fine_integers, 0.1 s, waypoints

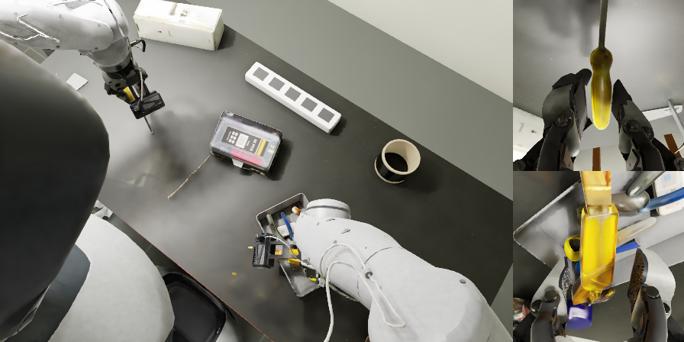R 333 -215 68, 0 0 -100, 86 51 1, 57. L 384 337 121, 0 0 -100, -93 37 0, 18. Camera 154 -204 961, 28 21 -94, 60 -80 0
33296,-21515,6765,15466,27332,95,5736,38386,33723,12057,17594,-25983,9,1850

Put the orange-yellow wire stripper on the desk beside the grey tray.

33124,-21592,4384,15512,27335,2,5779,38352,33731,12086,17611,-25977,15,0
